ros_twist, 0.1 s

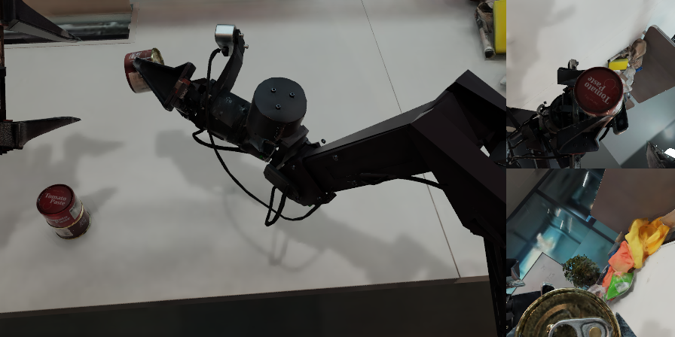R 391 119 207, 51 83 21, 55 -13 -83, 52. L 346 201 242, 36 -77 -53, 78 -6 62, 87. Camera -42 9 609, 56 -3 -83, -6 -100 0

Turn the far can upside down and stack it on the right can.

right_twist: {linear: {x: 0.000, y: 0.005, z: 0.000}, angular: {x: 0.00, y: 0.00, z: 0.00}}
right_gripper: {position: 0.040}
left_twist: {linear: {x: 0.012, y: -0.012, z: 0.021}, angular: {x: -0.27, y: 0.06, z: 0.06}}
left_gripper: {position: 0.088}
